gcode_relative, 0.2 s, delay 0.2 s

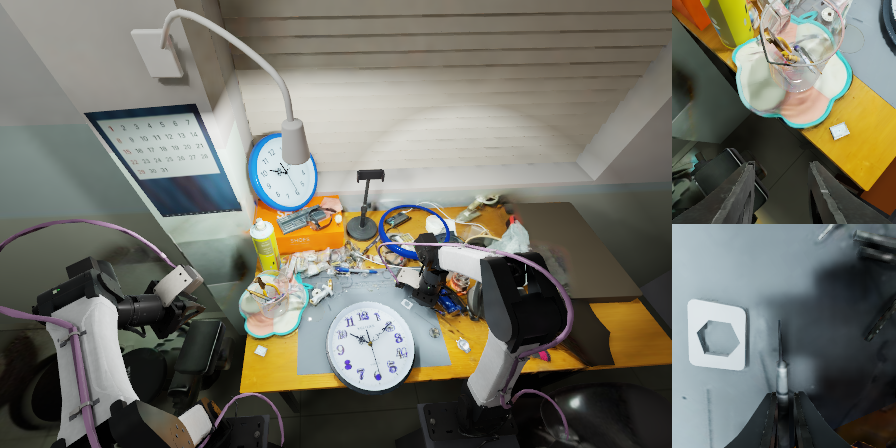R 300 -258 13, -2 -2 -100, 82 -58 0, 8. L 224 320 227, 42 -45 -79, -73 -69 1, 27. Camera -66 27 822, 65 -4 -76, -6 -100 0

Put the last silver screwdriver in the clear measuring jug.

T1 G91 G1 X3.7 Y3.6 Z2.7 A0.3 B-0.3 C-0.2 S0.0
T2 G91 G1 X0.0 Y0.0 Z0.0 A0.0 B0.0 C0.0 S28.3
